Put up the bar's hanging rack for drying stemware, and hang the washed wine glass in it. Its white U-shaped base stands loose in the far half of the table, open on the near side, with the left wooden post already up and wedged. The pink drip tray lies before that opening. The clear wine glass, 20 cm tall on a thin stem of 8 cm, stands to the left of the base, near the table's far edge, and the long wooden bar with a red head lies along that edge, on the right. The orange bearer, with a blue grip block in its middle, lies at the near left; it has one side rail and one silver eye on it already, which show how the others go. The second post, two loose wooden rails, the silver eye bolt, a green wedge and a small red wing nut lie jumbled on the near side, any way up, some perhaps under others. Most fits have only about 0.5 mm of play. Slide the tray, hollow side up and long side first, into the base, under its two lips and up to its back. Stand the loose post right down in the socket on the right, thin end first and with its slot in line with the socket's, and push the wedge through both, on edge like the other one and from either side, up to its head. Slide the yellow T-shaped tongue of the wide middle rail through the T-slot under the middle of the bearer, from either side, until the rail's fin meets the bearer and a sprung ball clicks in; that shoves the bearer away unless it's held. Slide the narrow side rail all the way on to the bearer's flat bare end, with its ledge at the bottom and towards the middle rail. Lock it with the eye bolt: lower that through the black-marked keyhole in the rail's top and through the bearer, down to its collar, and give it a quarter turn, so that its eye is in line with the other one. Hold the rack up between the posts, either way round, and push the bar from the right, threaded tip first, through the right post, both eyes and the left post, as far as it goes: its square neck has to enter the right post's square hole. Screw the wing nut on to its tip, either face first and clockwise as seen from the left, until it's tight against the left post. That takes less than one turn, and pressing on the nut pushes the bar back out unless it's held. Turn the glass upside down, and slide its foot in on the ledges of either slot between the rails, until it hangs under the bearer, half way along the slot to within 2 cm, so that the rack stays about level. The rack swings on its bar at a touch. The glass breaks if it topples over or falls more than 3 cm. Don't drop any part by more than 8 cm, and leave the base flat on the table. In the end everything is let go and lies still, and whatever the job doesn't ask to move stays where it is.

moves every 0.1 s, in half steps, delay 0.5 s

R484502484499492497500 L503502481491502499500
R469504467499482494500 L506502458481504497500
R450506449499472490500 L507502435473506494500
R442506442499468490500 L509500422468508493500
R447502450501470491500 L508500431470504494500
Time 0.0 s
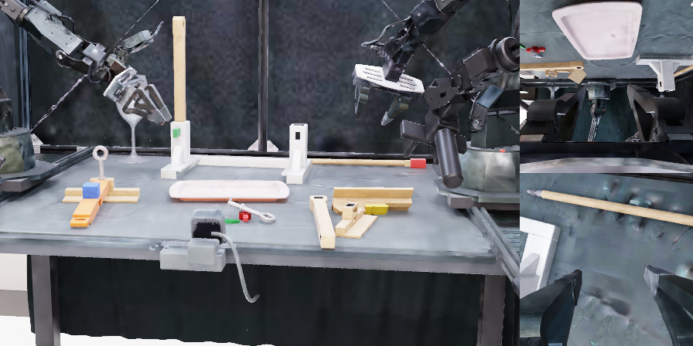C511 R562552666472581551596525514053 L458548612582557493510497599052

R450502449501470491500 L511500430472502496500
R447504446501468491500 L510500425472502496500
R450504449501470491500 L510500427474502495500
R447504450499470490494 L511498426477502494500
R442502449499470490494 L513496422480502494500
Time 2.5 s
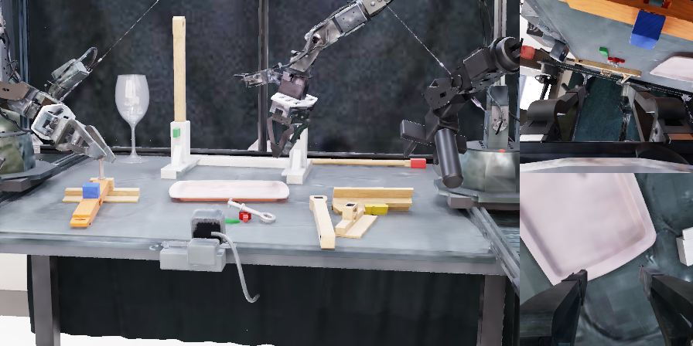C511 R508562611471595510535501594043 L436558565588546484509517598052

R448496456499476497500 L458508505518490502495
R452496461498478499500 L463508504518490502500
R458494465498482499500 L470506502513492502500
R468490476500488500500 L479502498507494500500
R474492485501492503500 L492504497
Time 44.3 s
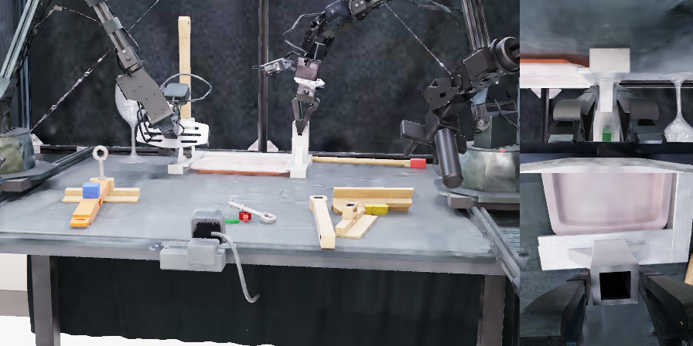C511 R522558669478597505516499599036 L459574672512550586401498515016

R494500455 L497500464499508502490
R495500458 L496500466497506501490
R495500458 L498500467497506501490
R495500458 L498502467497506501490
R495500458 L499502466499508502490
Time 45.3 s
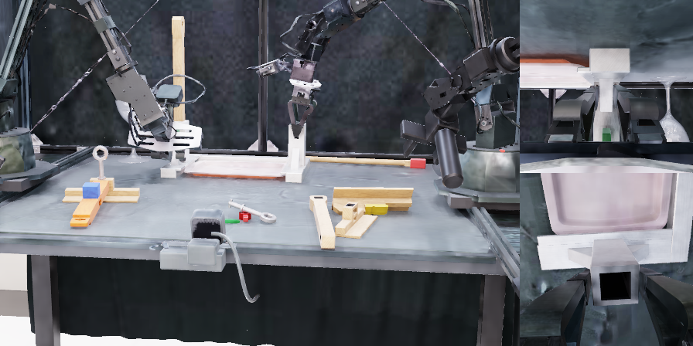C511 R520558658479598505517498598036 L456574662513550586401498516016

R497500476 L502502482499506502490
R497500476 L501502484499506502490
R499498480 L501502484498506503490
R499500480 L502502487499506502490
R499500483 L503502488499506502490
R500500486 L502500489
R499500490 L503502492
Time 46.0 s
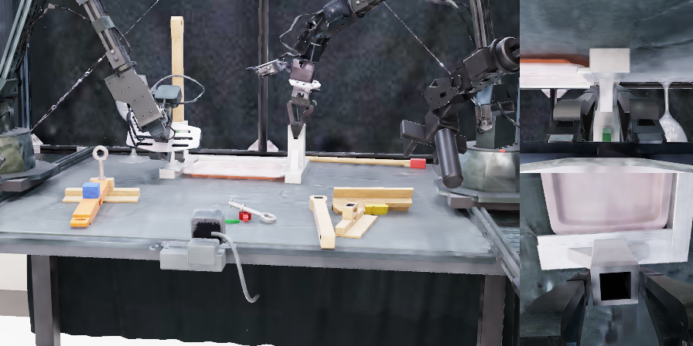C511 R519558657479598505517498598036 L456574660513550586401498516016

R498500492 L501502496
R500500493 L503502495
R501500496 L502500497
R498500496 L502500497
hold
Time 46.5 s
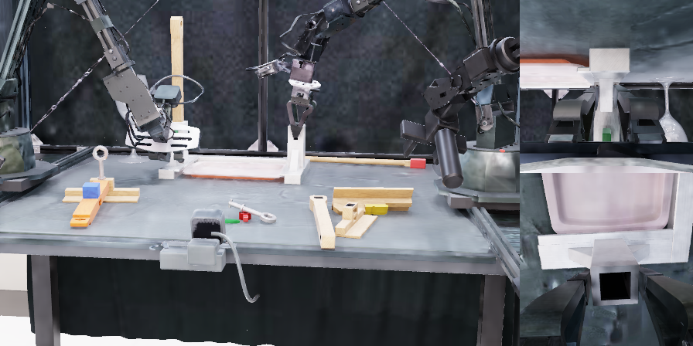C511 R519558655479598505518499598036 L456574659514550585402498517016

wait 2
R501500498498500499518 L501500498500502500524
R501500498498500499518 L501500498500500500524
R499500497500500500515 L502500501498498499519
R501500510 L499498512499494497500
R499500512 L497498515499494497500
R502498511 L497496512499494497500
R502498511 L499498509
R506480506 L497488486
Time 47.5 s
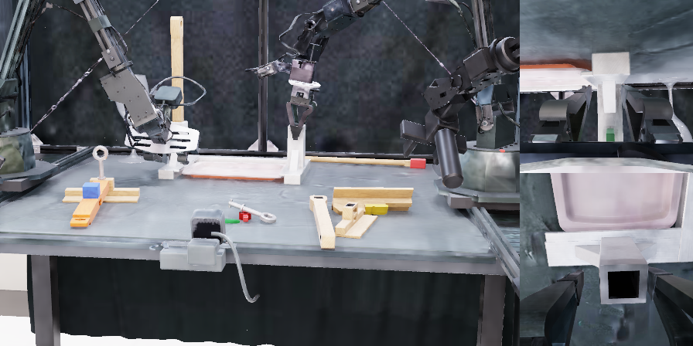C511 R519559653480598502517502598052 L457575657517551584403496522038

R509462504 L496476466
R509446489498510499500 L500468440501508498500
R510440478495520497500 L506468420501520498500
R507440468493524496500 L507470413502524501500
R500454450493522496500 L509478415502528504500
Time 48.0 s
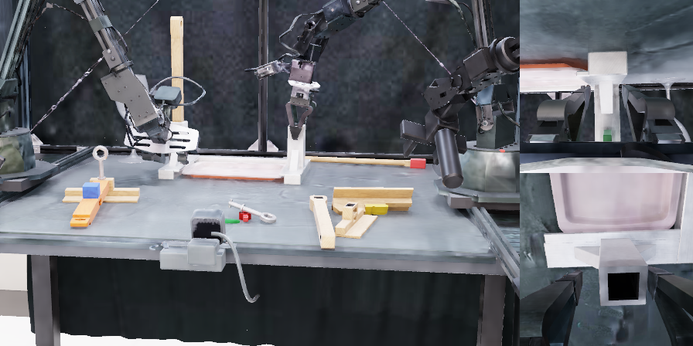C511 R519558653480598503517501599052 L455575658514551585402496519038

R498470441495522497500 L513484415502528504500
R501478438493522496500 L515486413503530502500
R502490453495514497500 L509490436503522502500
R505498453494516494500 L512492436503524502500
R507500447494520494500 L516492429501526503500
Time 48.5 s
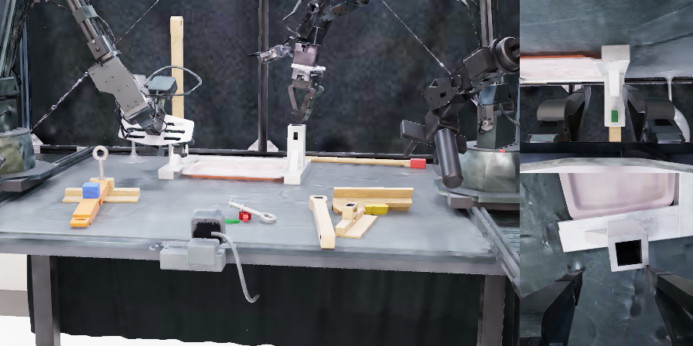C511 R522548648483599501531504595052 L457568643524551583404497529038

R506500437493522493500 L522488413502530501500
R503500452494514494500 L520490431500524500500
R505502453494516494495 L521490432502524501500
R507502447494520494495 L524488425502526501500
R506504437493522493500 L528486408502532501500
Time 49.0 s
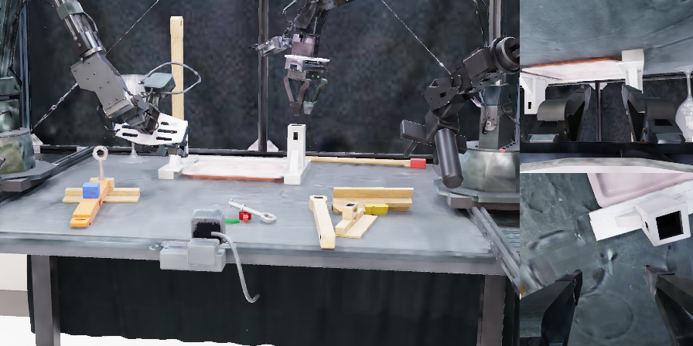C511 R522545636486599500547507588052 L460566629537550578411495545038

R503504452494514494500 L522490428500524500500
R505504453494516494500 L519490428501524498505
R507504447494520494500 L519492421502526501505
R506502437493522493500 L520492405502532501500
R505504450494514494500 L517496425502526501500
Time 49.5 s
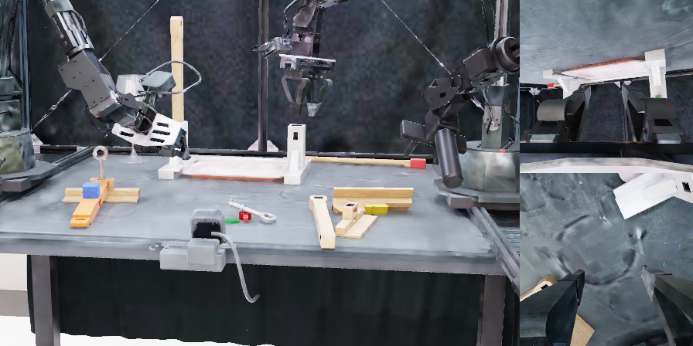C511 R522545624489599497561509579048 L464564614550550571421493561038

R505504450494516494500 L495498432502524501500
R506504444494520491500 L477498427502528501500
R507504432491524492500 L464498413503534502500
R505506453494514494500 L473496439502524501500
R506504456494514494500 L457498459503524502500
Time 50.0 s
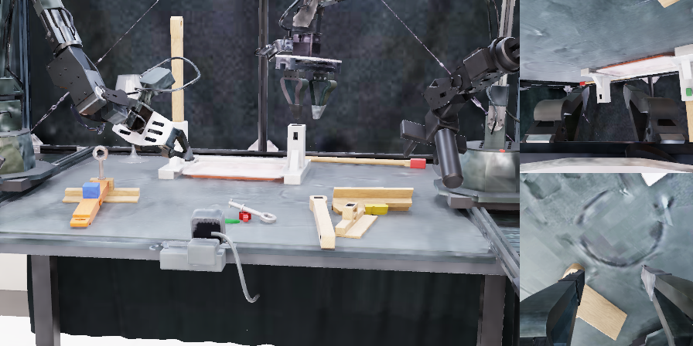C511 R523545612492600494572509569048 L467562599562549561433492574042

R505504450496518492500 L438502473503526502500
R506504437493522493500 L422504465503532502500
R506506451494514494500 L441502470502524501500
R505506453494516494494 L440502474502524501500
R506508448494520491494 L431504480502526501500
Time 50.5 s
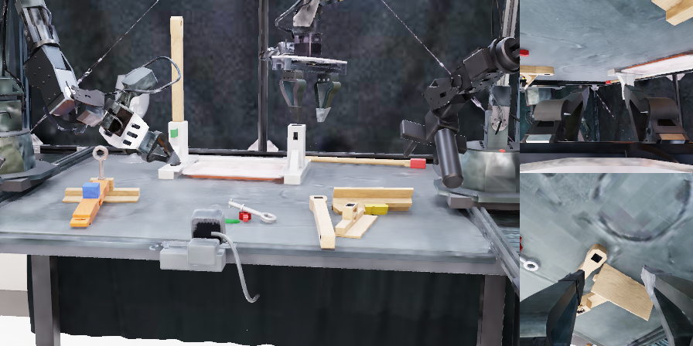C511 R524545601495599491582509556048 L462562587570549552445491583042

R507508435494522491500 L418506474503530502500
R505508453494514494500 L438506480503524502500
R505514453494514494500 L439506483503522502500
R505518450494520494500 L431508485503524502500
R506524441494524491500 L416508478503530502500
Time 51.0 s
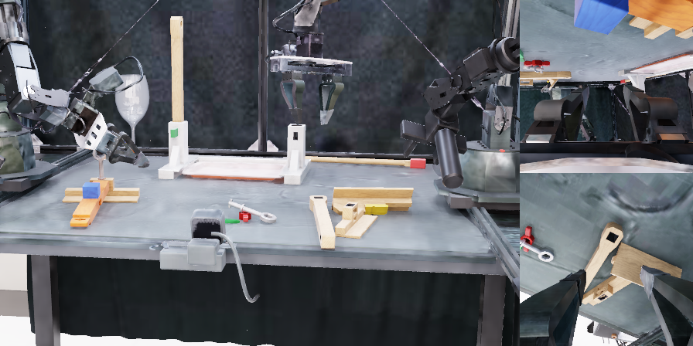C511 R524544589497599487591508541043 L448562581578549538462490592042

R505520453496514492500 L438506485503522502500
R505534460496516492500 L440506486503522502505
R504550462494520491500 L432510486504524501505
R506562456493524488500 L418512479504530501500
R505568460493524488500 L445516485504522501500
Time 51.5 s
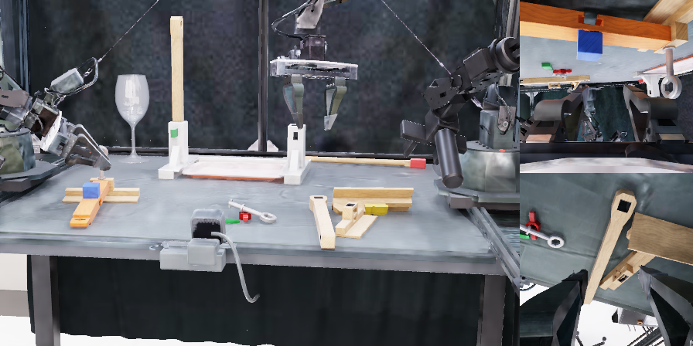C511 R525546577498598482597507525043 L433562576583550523480489597042

R508568467493522488500 L476518493504512501500
R507562476495518489500 L496520502
R506554480497516491500 L499520502
R506542487497510493500 L501516503
R507538493499504494500 L499512504
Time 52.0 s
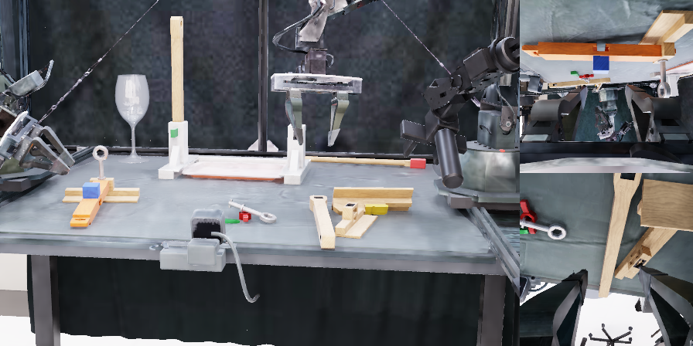C511 R525553568498598478600504509043 L419564571586551508498488599047

R508536496500502493500 L501508506
R509534494500500493500 L500508507
R509534494500500493500 L500508507
R508532496 L500508507
R508532496 L499506504
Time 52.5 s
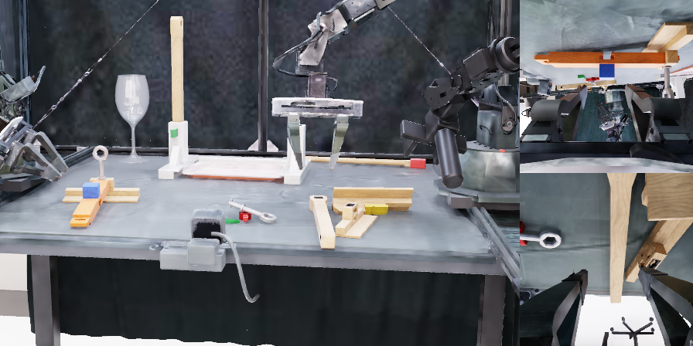C511 R525561564497597475600502497043 L418566570586551507499488599047

R508532496
R509526497
R510520499
R509518501
R509516501
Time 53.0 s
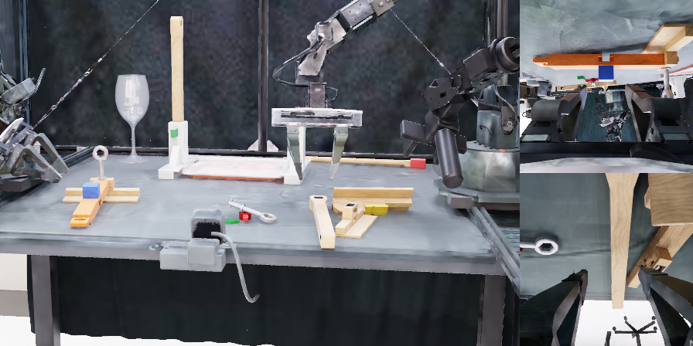C511 R525565563498597474600501496043 L419567571586551508499487599047

R509516501
R509516501
R507512500
R504506501
hold
hold
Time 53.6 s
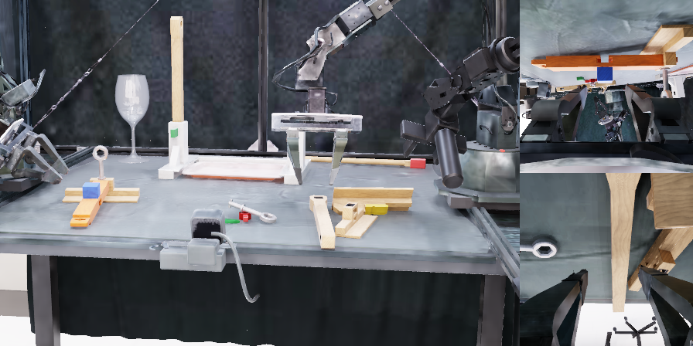C511 R525566562498597474600501496043 L419567571586551508499486599047

hold
R506518494
R508534491
R507530493
R504528493
R502526494
R500528493
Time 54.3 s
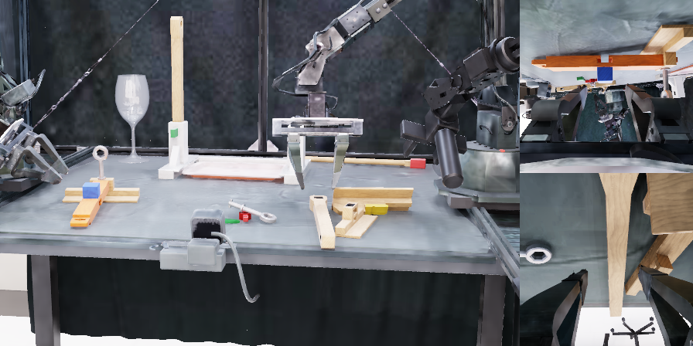C511 R527569562500597475600499497043 L419567571586551508499486599047

R501518496
R499516497
R501514496
R501516496
R499516494
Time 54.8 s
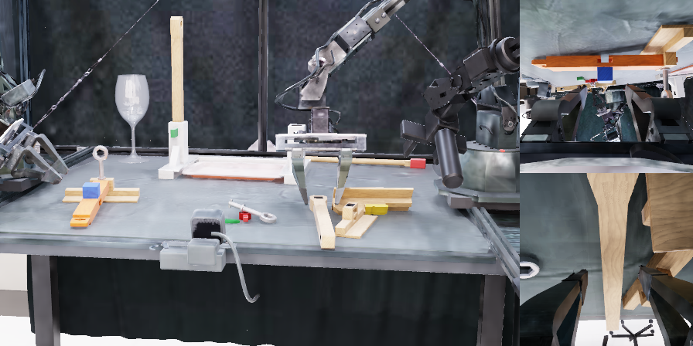C511 R528575560501597475600499497043 L419567571586551508499486599047

R498518496
R499512497
R500506500
hold
hold
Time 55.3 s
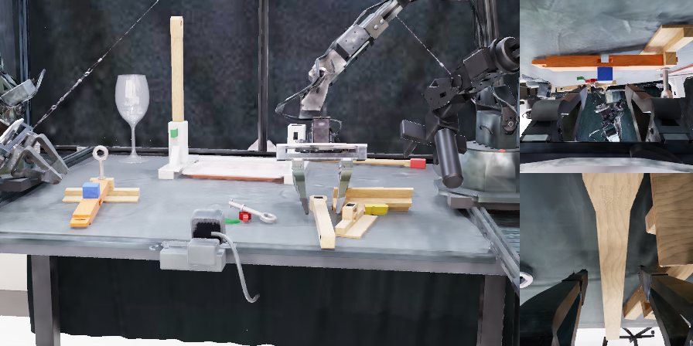C511 R528579559501597475600499497043 L419567571586551508499486599047

hold
R500500500500500500460
R500500500500500500460
R500500500500500500471
R500500500500500500481
R500500500500500500482
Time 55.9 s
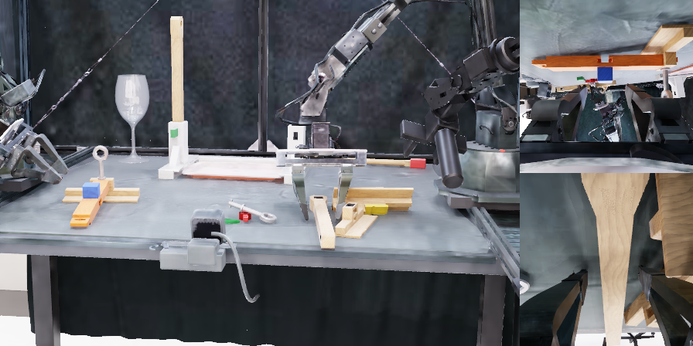C511 R528580559500597475600499497043 L419567571586551508499486599047

R500500500500500500482
R500480500
R500458500
R499430512507494507490
R496406524515488517490
R501404542522480524490
R505410554527476528490
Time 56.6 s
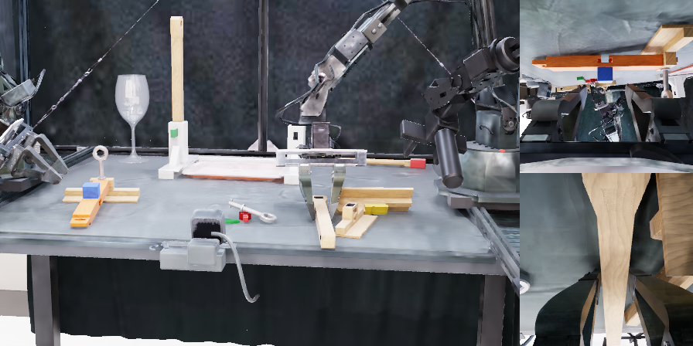C511 R528580559501597475600498497020 L418567571586551508499486599047

R513420567529476529490
R520428571530476527490
R520434574530476527490
R520436578532476528490
R519436580532476528490
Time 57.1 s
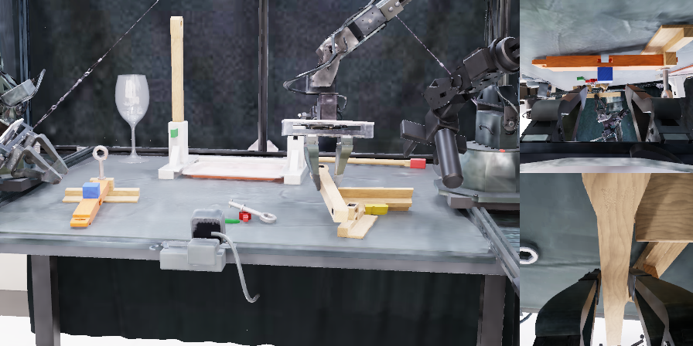C511 R530565565494599486599507509020 L418567571586551508499486599047

R519436583533478527490
R519436583531478526490
R519438583531478526490
R518438584531478526490
R518440584531478526490
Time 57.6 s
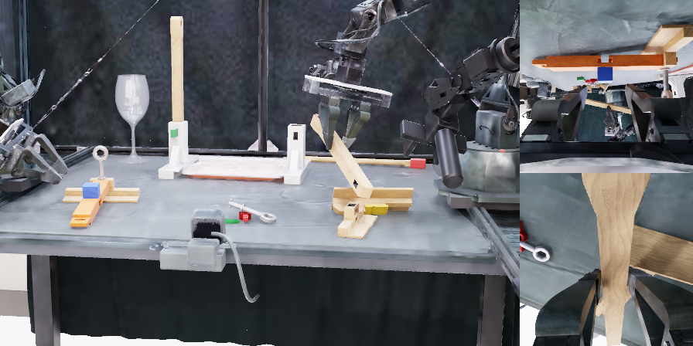C511 R535551580475597504592522532020 L418567571586551508499486599047

R511440584530480527490
R505440585530480527490
R495444583528482526490
R487448580527484525490
R480454573523486523490
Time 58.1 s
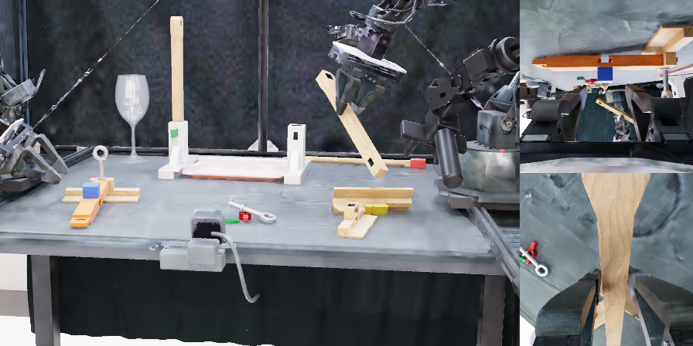C511 R540538596455588518578529555020 L418567571586551508499486599047

R477460567520486521490
R473464562518488519490
R473466559516490520490
R471470555514492519490
R470470552512492518490
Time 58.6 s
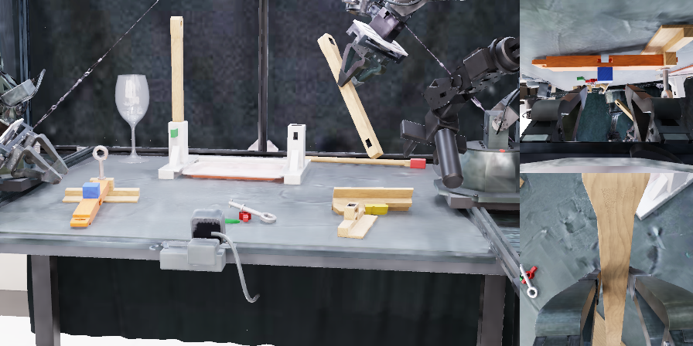C511 R539527613436573526561527574020 L418567571586551508499486599047

R470468552512492518490
R470464552511494519490
R471460555513494521490
R469460557513494521490
R470460559513492521490
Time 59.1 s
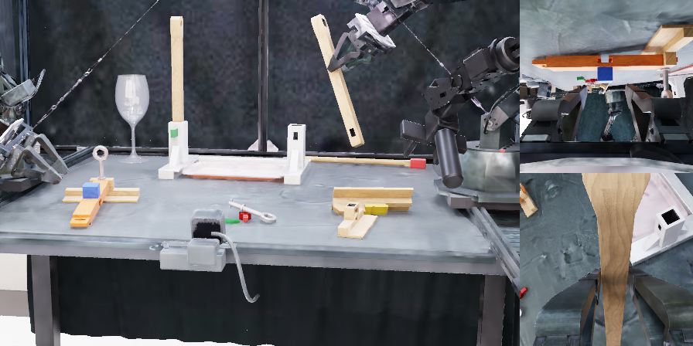C511 R535521624425561526547522585020 L418567571586551508499486599047

R471458562513492521490
R468456565513490523490
R466454569515488524490
R477462552507494519490
R481466547506494516490
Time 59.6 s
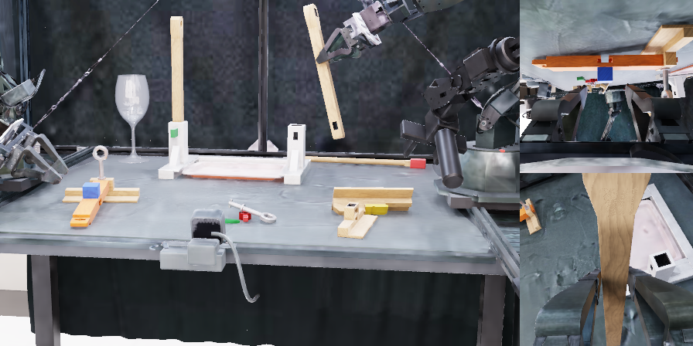C511 R529517633416549524535514592020 L418567571586551508499486599047

R477468545511492517490
R478468548511492517490
R483470544509494516490
R487474537507496512490
R489480531503498509490
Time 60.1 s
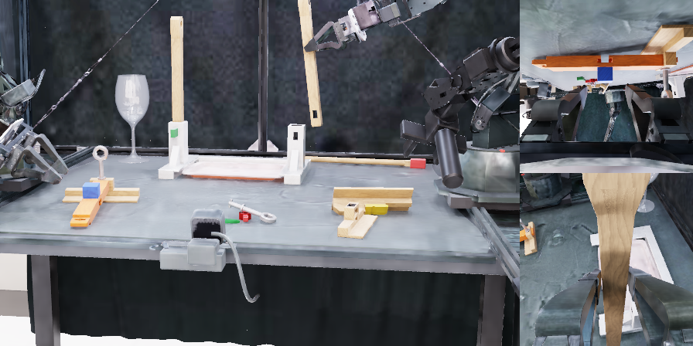C511 R524511643409536520525508597020 L418567571586551508499486599047

R491488528502500508490
R492492526502502508490
R495494526503502507490
R493494524503500507490
R495494526501500506490
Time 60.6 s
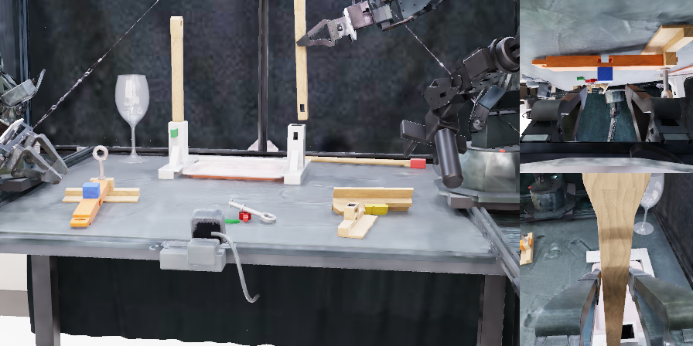C511 R520509649406529516518502598020 L418567571586551508499486599047

R497488519501502506490
R499484516501504506490
R500482514499504504490
R501484513
R499484512
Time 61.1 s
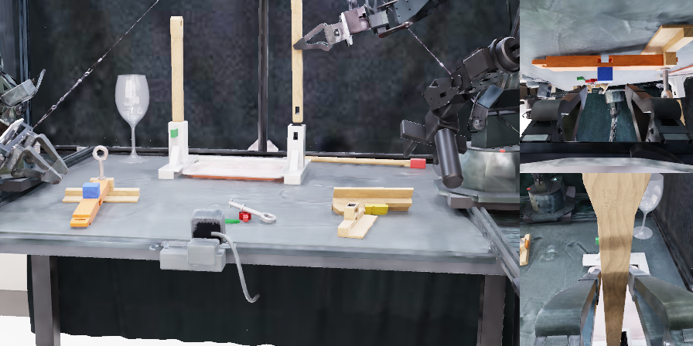C511 R519511652405527515516501599020 L418567571586551508499486599047

R501488510
R500492507
R501498506
hold
hold
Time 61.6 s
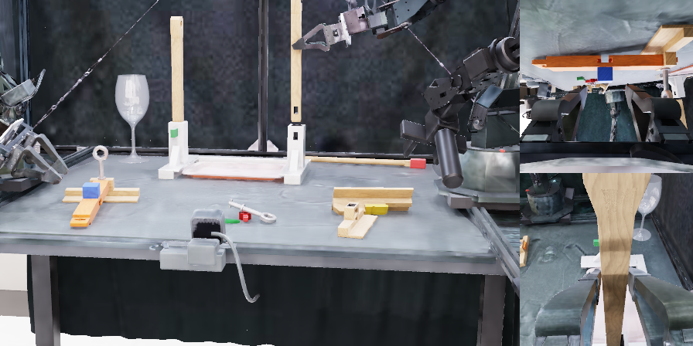C511 R518510653405526516517500599020 L418567571586551508499486599047

hold
hold
R503504499
R504510501
R506512502500498500490
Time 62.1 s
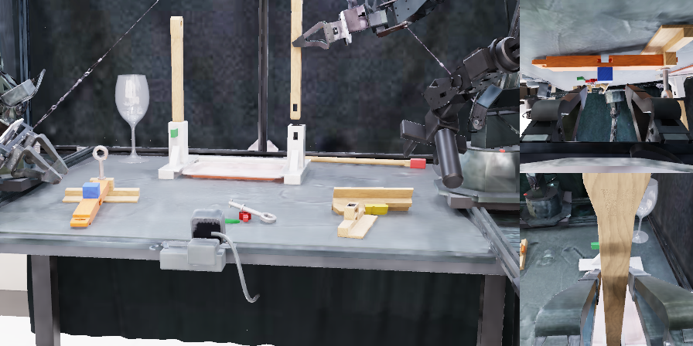C511 R519509654405525517517501598019 L418567571586551508499486599047

R506514499
R504514498
R502512497
R502510497
R503510495
R502508497
R501504498
hold
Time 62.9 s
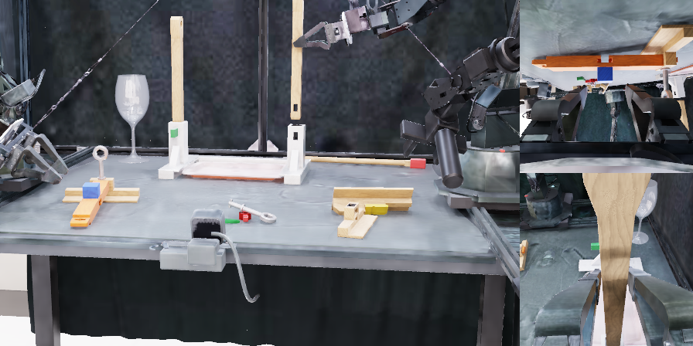C511 R519510655404524516517501599020 L418567571586551508499486599047

hold
R503506499
R506512499
R504512501
R502512501
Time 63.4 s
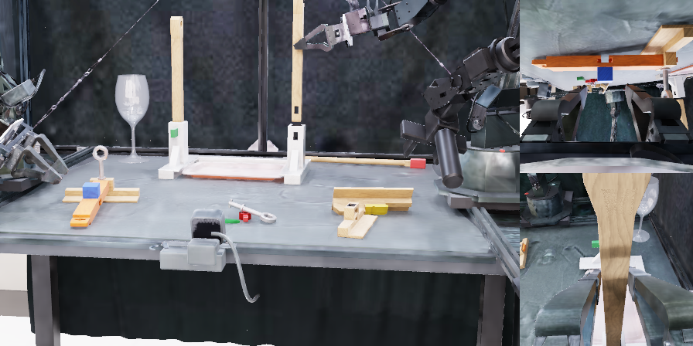C511 R519511654404525516517501599019 L418567571586551508499486599047

R499512502
R498512499
R498514499
R498516499
R498518499
R499520497
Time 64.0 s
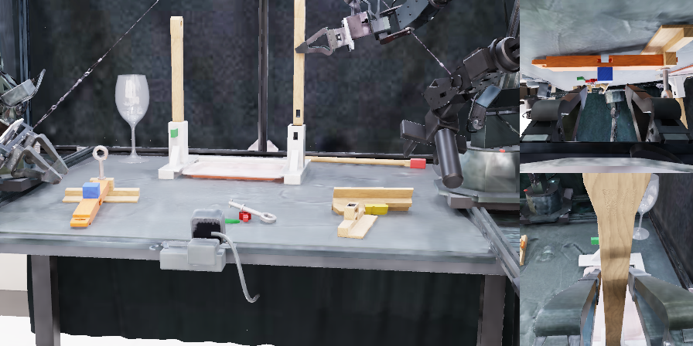C511 R520513654404525516517501599019 L418567571586551508499486599047

R499522497
R499522497
R498528499
R498532499
R499532497
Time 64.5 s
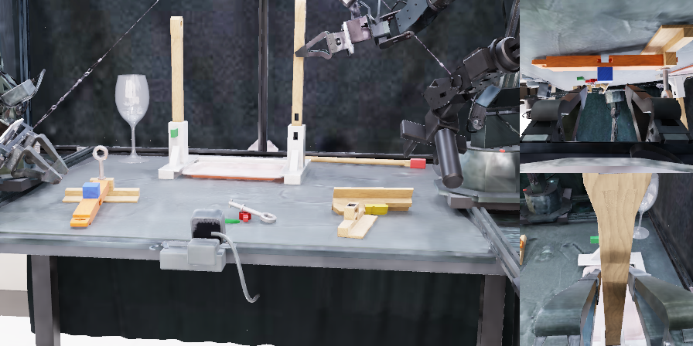C511 R520515654404524516517501599020 L418567571586551508499486599047

R499532497
R499532497
R501534496
R501530496
R501528496
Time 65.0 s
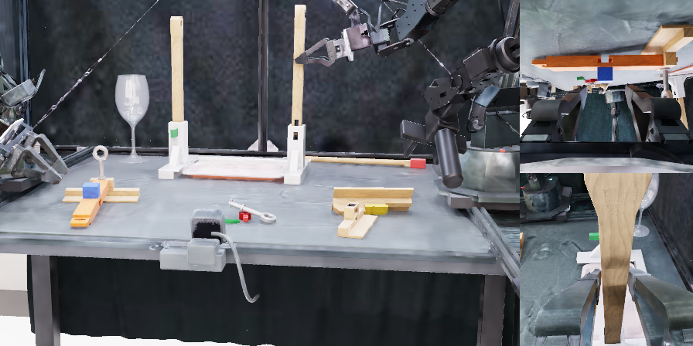C511 R520519654404523516517501599020 L418567571586551508499486599047

R501530496499500494490
R501528496499500494490
R501524496499498494490
R501520496499498494490
R501516496499498494490
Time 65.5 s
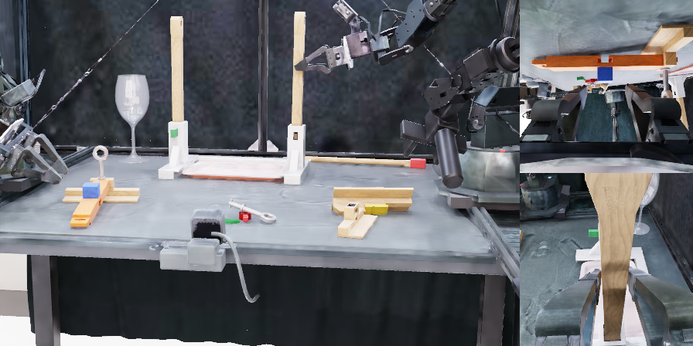C511 R520522655404523517517501598020 L418567571586551508499486599047

R501516496
R501516496
R502518494
R501516496
R501514496
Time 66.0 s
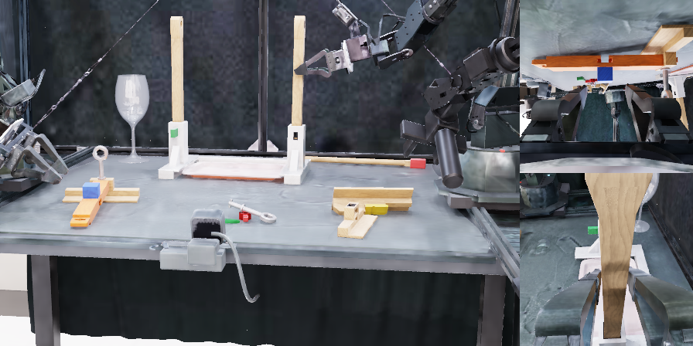C511 R520524655404523517517501598020 L418567571586551508499486599047

R501514496
R499508497499500497516
R501502498500500500516
R518498495500500500513
R536486493
R541488467500498493500
R536490440501496484500
R521496440501496484500
R495506436502496482500
R473518432500494478500
R461522421499492476500
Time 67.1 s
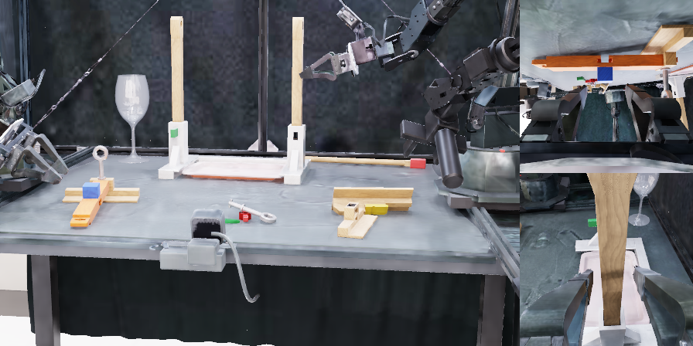C511 R525525653405526517518502598034 L418567571586551508499486599047

R472512445501494484500
R472512448503494485500
R470516444501496481500
R465514441501494481500
R464510442504494483500
